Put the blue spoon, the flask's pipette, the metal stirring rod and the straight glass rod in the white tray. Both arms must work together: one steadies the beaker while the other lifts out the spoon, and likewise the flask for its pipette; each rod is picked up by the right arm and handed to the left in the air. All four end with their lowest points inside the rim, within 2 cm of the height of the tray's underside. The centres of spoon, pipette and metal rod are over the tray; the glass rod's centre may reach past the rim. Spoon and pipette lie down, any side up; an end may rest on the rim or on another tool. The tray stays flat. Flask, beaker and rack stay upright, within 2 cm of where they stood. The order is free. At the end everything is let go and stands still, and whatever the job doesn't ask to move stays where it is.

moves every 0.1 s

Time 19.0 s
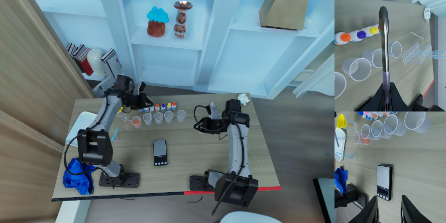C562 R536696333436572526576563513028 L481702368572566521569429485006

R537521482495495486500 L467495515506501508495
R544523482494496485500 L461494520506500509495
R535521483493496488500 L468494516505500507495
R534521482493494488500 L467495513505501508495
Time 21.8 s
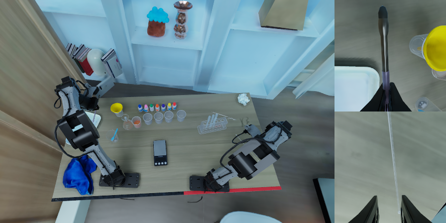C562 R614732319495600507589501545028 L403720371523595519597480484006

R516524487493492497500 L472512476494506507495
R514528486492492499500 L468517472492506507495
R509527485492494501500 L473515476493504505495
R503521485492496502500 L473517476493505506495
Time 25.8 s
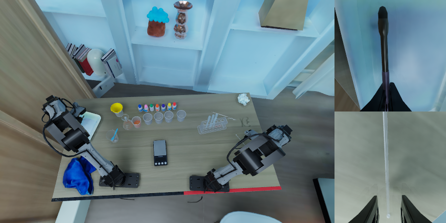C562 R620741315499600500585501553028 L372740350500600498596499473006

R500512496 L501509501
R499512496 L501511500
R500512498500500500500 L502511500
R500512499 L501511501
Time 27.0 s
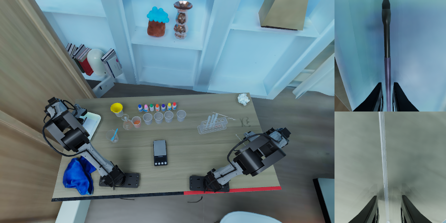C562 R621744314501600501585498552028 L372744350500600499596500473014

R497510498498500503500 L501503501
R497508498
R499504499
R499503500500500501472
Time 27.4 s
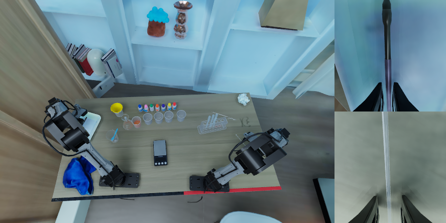C562 R620746314500600500585500552019 L372744350500600499596500473014

R499503500500500501472
R499503499500500501490
R499503499
R499503499
R499503500
R499503500
R499503499
R499503499
R499503500
R499503500
R499503500
R499503500
R499503500
R499503500
R499503500
R499503500
R499503500
R499503500
R499503500
R499503500
R498491500 L502488500
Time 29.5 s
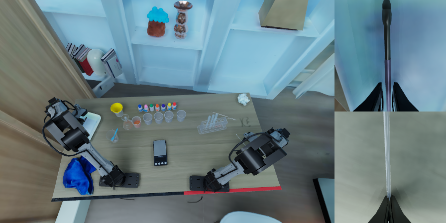C562 R620746314499600501585500552003 L372744350500600499596500474014

R498479500501501501498 L504476500501500499500
R492463502504506504498 L517461500502498496518
R488446505507510505498 L526447502505496494518
R480432509511515507498 L543437504508494491510
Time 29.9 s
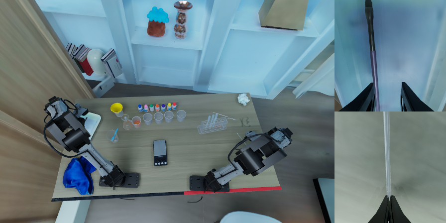C562 R619740314495600503588503548003 L378738348505600497597494475031

R471424511514519508498 L555436504509492488500
R463431509513519510498 L557446503508492486500
R459441508511518511498 L555458500506492485500
R459449508509517512498 L552468498504493485500
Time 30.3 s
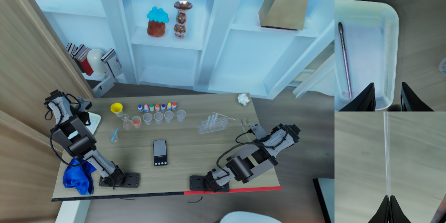C562 R611723317490598516594504533003 L393723349515599503597486480031

R467459507507513509498 L540477497503494488500
R466460509507512508498 L540476498503494489500
R462459511507512508498 L541474499504494489500
R458456513508513509498 L547472500505494488500
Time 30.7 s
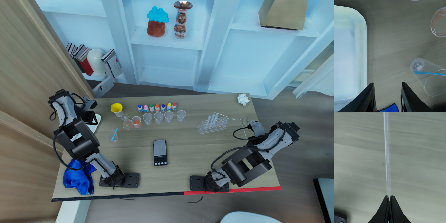C562 R603716319483596522597512523003 L404719348525597504596476484031

R465460511507511507498 L539475500505495490500
R463463510506510507498 L539475500505495489500
R459466511506510508498 L541476500504495488500
R453465512506510510498 L547474500504495487500
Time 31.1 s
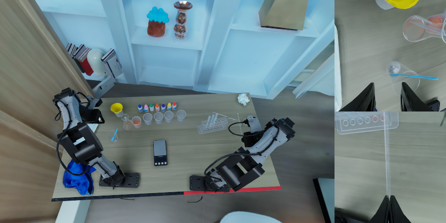C562 R593709323478594528597518516003 L416714348533594506594468487031

R461469509506508508498 L539477500504495489500
R459473508505508509498 L539476500504495489500
R456476508504507510498 L541476500504495488500
R449476510504506512498 L547475500504495487500
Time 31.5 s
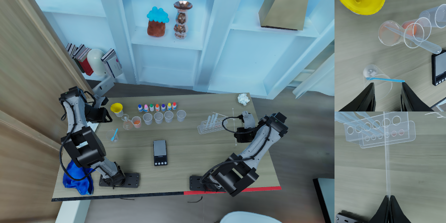C562 R582704327472591532596525512003 L427709348541591508591460489031

R457480506503506510498 L540478500505496489500
R457482505502506511498 L539478500505495488500
R454485506502505511498 L540478501505495488500
R448485507502504513498 L545476502505496487500
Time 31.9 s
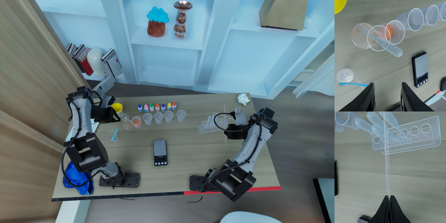C562 R569702330463587532593535510003 L439705346549587510587452491031

R459485506503504510498 L538478503506497489500
R461485507504504510498 L537478505506497488500
R459487508503502511498 L539479505506497487500
R451488509503500512498 L545478505507498486500
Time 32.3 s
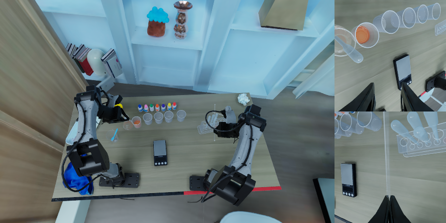C562 R558701331456584530589544509003 L449702346556582511583445492031

R461487508504501510498 L537479505507498488500
R462487508504502510498 L537478506507499488500
R460487508504501511498 L539478508507499487500
R452488508503499512498 L545478507507501485500
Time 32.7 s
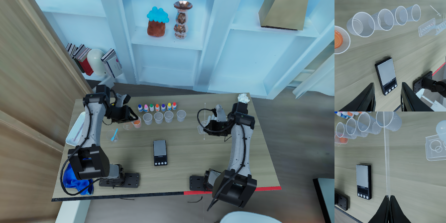C562 R544702333445579527584554510003 L464699345564576511576436490031

R461487507503500511498 L537479506507500487500
R462486507503500511498 L536479507506500486500
R460485507503500512498 L540479508506501486500
R453487506502498513498 L546479507505503485500
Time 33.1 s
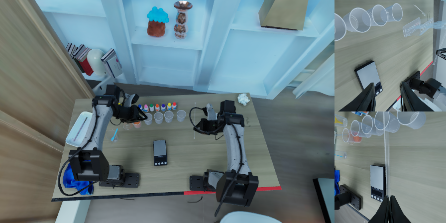C562 R532703334437575522578562511003 L476697345572569508570429489031

R461486505503498512498 L538480506506502486500
R461484506503499512498 L532481507505501487500
R458484506502499513498 L531482507505501488500
R453485505501498514498 L533482507505502488500
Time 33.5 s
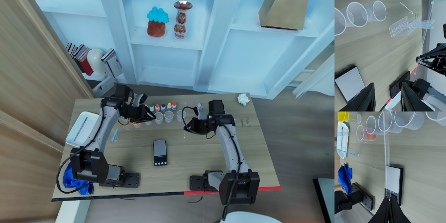C562 R520703334430569518571569512003 L486696345577563506563423488031

R460485505501499513498 L529484506504503489500
R466483507501500512498 L519485506504502490500
R470482507501500511498 L511486507505501492500
R472482505502499510498 L508489506504501494500
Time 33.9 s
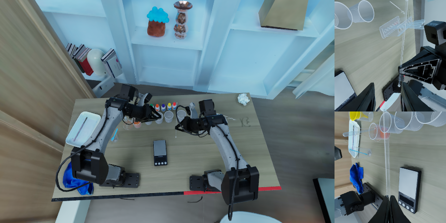C562 R510702335424563514565576509003 L491694345581559505559420488031

R475483503502499509498 L508491505504501495500
R479483502502499508498 L507491504504501495500
R482483502503499508498 L506492504504501495500
R484484502503499507498 L505492504504502495500
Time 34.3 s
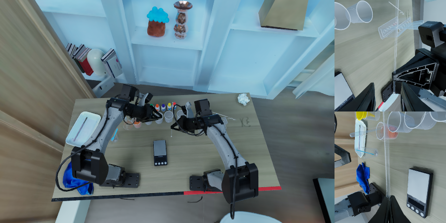C562 R506702336421560512561579508003 L492694346581558505558420489031

R484485502503499507498 L505491503504502495500
R484485501503498506498 L506491503504502496500
R484485501504498506498 L506491504505502496500
R488484501504498506498 L505492503504502496500
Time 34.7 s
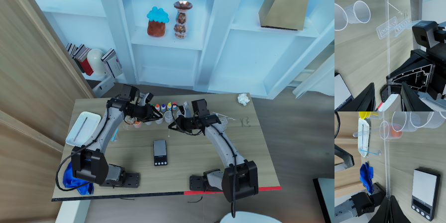C562 R502702336419558511558581507003 L493694346582557505557419487031

R491484501505499505498 L503493503504501497500
R493485501505499504498 L503494503503501497500
R494486500505499504498 L502494503503501497500
R494486500505499503498 L502495502502501498500
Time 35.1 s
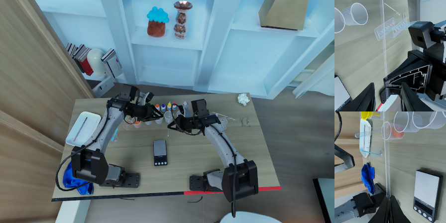C562 R502701336418557511557582506003 L494693346583556505556418486031

R494486500505499503498 L501496501
R495486500505499503498 L500497501
R497487500505499503498 L500498501
R498489500504499502498 L500498501
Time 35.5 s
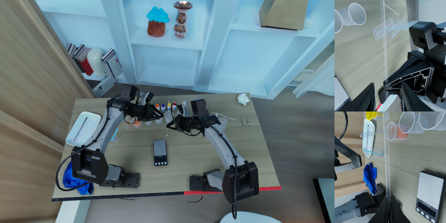C562 R501699336417555512556583509003 L494692346584555505555418486031

R499493500 L500498501
R499497501 L500498501
R500498501 L500498501
R500498501 L500498501
R500498501 L500498501
hold
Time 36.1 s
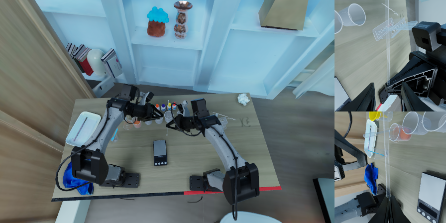C562 R500698336417554513555583511003 L494692346584555505555418485031

hold
hold
hold
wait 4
L508506501
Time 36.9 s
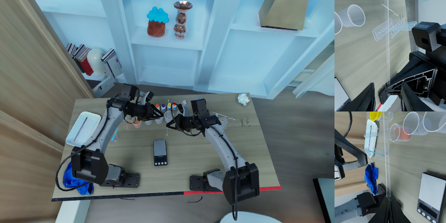C562 R500698336417554512555583511003 L494692346584555505555418485031

L514510502
L514511502
L512516503
L510518504498497502500
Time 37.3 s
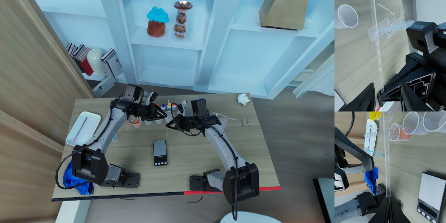C562 R500698336417554512555583511003 L499692346585553504553417482031

L510519504498497502500
L509517504498497502500
L507516504498496502500
L505514504499497502500
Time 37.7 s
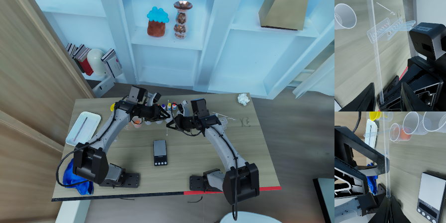C562 R500698336417554512555583511003 L502695347585553504553417482031

L505514503498497502500
L505514503498497502500
L505515502498497502500
L502514501498497502500
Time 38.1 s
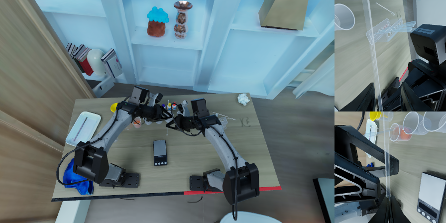C562 R500698336417554512555583511003 L505696347585553504553417482031

L500512502498497502500
L499511502498497502468
L498511501498498502468
L500508500498499501487
